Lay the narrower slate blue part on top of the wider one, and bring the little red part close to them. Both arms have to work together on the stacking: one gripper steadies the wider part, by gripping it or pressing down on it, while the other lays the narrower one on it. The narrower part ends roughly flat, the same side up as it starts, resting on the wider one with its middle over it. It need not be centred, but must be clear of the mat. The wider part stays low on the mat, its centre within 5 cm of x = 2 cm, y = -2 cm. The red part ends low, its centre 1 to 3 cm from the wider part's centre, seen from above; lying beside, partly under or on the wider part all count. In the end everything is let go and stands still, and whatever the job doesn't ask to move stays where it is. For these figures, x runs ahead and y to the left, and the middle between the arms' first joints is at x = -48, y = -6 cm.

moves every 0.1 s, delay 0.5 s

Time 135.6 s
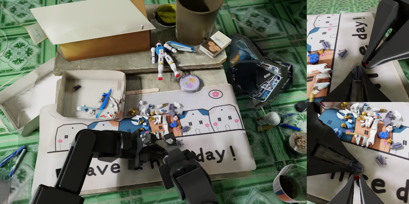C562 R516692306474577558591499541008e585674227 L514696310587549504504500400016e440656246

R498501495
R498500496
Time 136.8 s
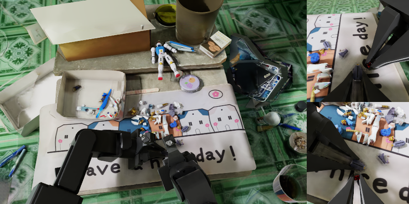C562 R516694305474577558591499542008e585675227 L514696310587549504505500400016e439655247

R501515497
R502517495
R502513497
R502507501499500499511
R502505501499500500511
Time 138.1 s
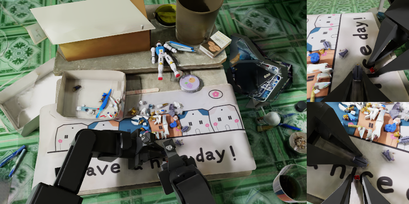C562 R516697303472577558590500543018e586675224 L514696310587549504505500400016e439655247

R509471517506485500500
R509473520506484500500
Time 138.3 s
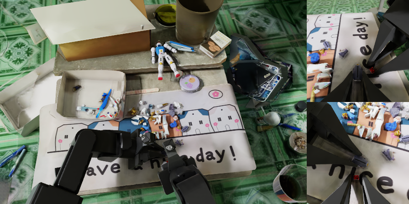C562 R516698303473577557590500543018e586675224 L514696310587549504505500400016e439655247

R511479521506484499511
R510483522505483499511
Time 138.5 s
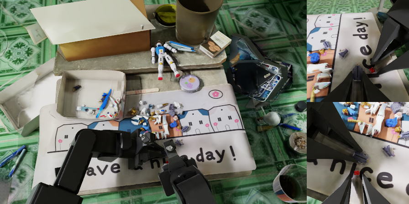C562 R516696301471579554589501546018e588675225 L514696310587549504505500400016e439655247

R513488524504484498506
R513490524504484498500
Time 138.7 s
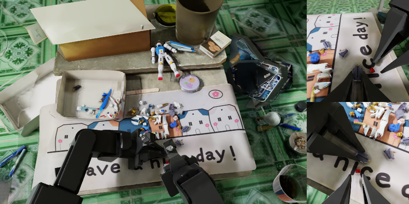C562 R517694302466579552584501554018e591673227 L514696310587549504505500400016e439655247

R511492523503484498500
R510494522503484498500
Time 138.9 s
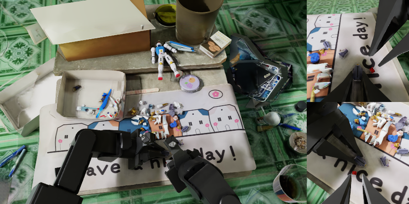C562 R518689304457576548573499568023e597668232 L514696310587549504505500400016e439655247

R510494522503484498500
R512495522503484497500
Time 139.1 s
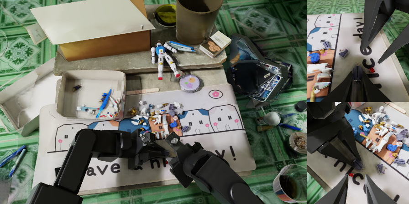C562 R519688306452576544566498575028e601665235 L514696310587549504505500400016e439655247

R512496524503484497500
R511496524502484498500
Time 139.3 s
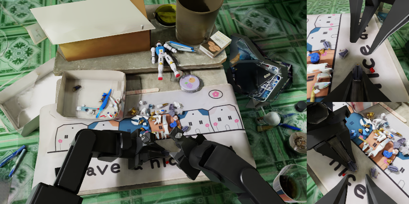C562 R521686309447575539555496583028e605660239 L514696310587549504505500400016e439655247

R511497524502484497500
R511498524503485497500
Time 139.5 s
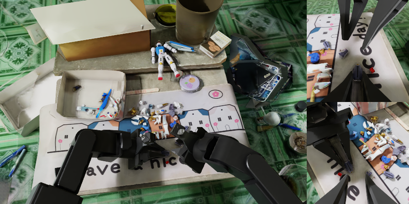C562 R521685312442574533544495590028e607655244 L514696310587549504505500400016e439655247

R508498524503484497500
R501497521503483497500
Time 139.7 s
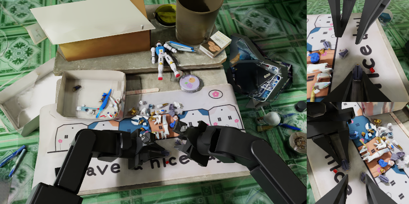C562 R523685314438574526531492595028e608650249 L514696310587549504505500400016e439655247

R497496521502483498500
R498497520502482498500
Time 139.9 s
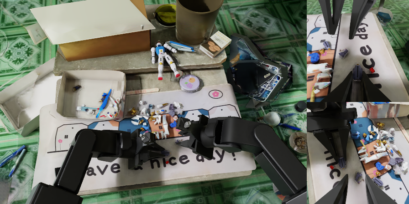C562 R525685317435574518517491598028e607644254 L514696310587549504505500400016e439655247

R501502519502483496500
R500504515503484495500
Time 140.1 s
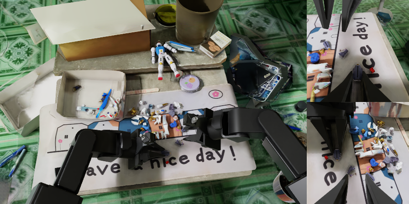C562 R530686321434575510501488599028e605635260 L514696310587549504505500400016e439655247

R499504509503490495500
R498506505501496496500
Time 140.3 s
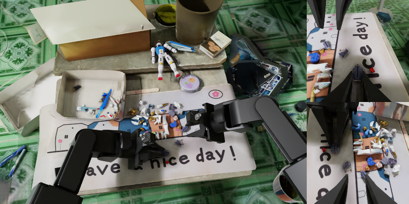C562 R530686324433574504492487599028e602630265 L513696310587549504505500400016e439655247

R497504503
R496505504502499497500
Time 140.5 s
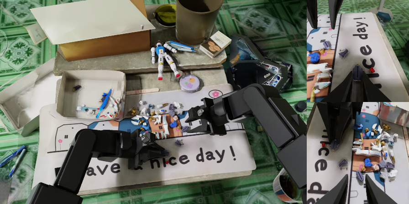C562 R531686327432573496478486597028e594621271 L513696310587549504505500400016e439655247

R490502502
R490502500
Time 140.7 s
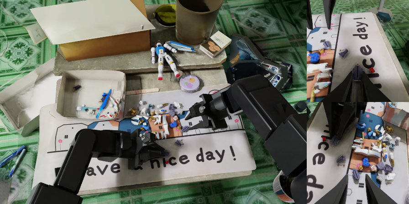C562 R531687329434574490469485594028e586615275 L513696310587549504505500400016e439655247

R491503500
R492506499
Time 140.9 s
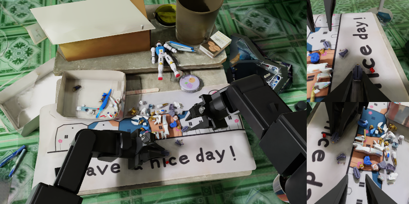C562 R532689329435575489467486593028e582614276 L513696310587549504505500400016e439655247

R492505498
R491503497
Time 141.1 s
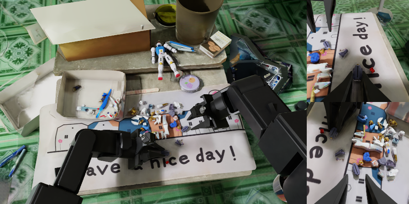C562 R533690330436576490468485594028e581614276 L513696310587549504505500400016e439655247

R491503497
R491503497
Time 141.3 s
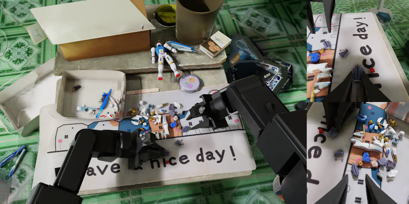C562 R533691330435576490468485593028e580614276 L513696310587549504505500400016e439655247

R490502497
R490502496
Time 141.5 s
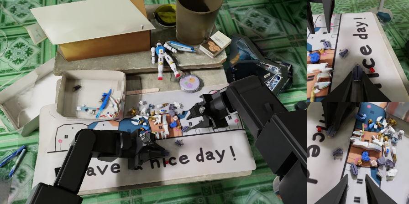C562 R533691331436576491468484593028e579614276 L513696310587549504505500400016e439655247

R492501497
R496501498
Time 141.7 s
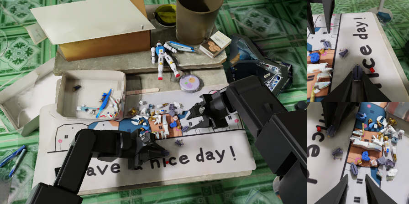C562 R533691331436576490468484593028e579614276 L513696310587549504505500400016e439655247

R498500499
R498500499
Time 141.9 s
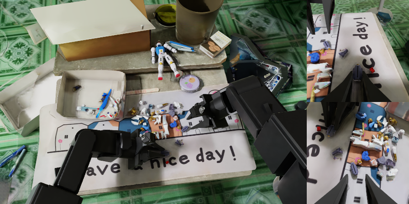C562 R533691331436576490468484593028e578614276 L513696310587549504505500400016e439655247

hold
hold
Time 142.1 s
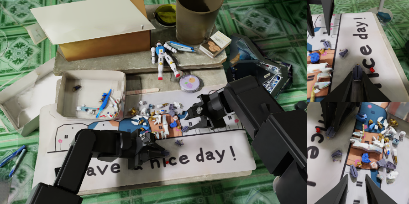C562 R531692330436576490467484593028e578614276 L513696310587549504505500400016e439655247

R498504498
R496507496
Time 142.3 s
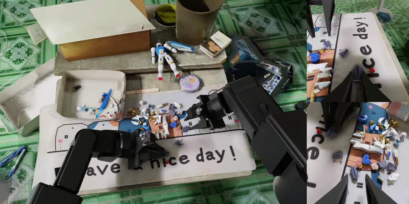C562 R531692330436576490466485593028e577614276 L513696310587549504505500400016e439655247

R494507494
R493505496
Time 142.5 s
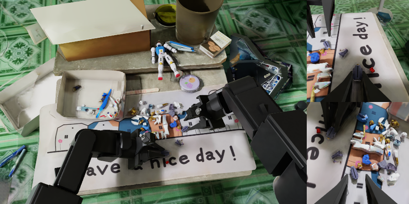C562 R531692330436577490466485593028e577614276 L513696310587549504505500400016e439655247

R496503499
R499505500
R500506500
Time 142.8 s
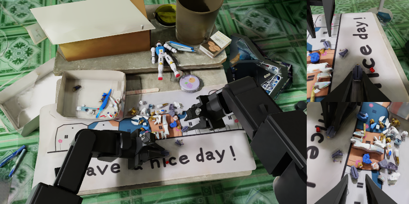C562 R531693330438577490466485593028e577615276 L513696310587549504505500400016e439655247

R503507500
R503506501
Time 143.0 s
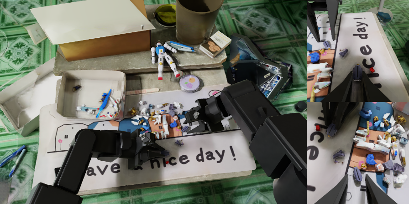C562 R530695329438577489466485593028e577616276 L513696310587549504505500400016e439655247

R503504501
R503503501
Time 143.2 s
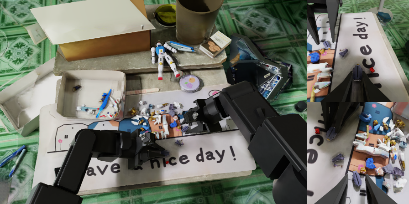C562 R528695328436576489466484592028e576617276 L513696310587549504505500400016e439655247

R502502501
R502502500
